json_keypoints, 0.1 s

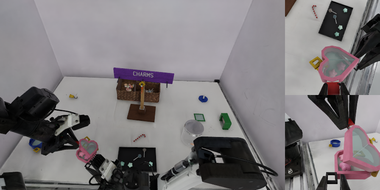R 78 156 142, 42 91 -4, 91 -42 4, 16. L 125 209 212, 18 -50 -85, -94 -35 1, 16. Camera -163 -11 691, 75 0 -67, 2 -100 2
{"right": {"points": [28.0, 46.7, 146.5, 61.9, 163.0, 141.0, 94.5, 148.1, 142.3]}, "left": {"points": [103.5, 268.8, 314.1, 108.2, 202.8, 212.4, 142.0, 215.4, 212.1]}}

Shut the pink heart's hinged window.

{"right": {"points": [28.2, 46.6, 146.5, 67.6, 160.4, 141.2, 89.0, 150.6, 142.0]}, "left": {"points": [98.1, 287.5, 289.5, 104.9, 219.0, 189.8, 136.4, 230.5, 189.7]}}
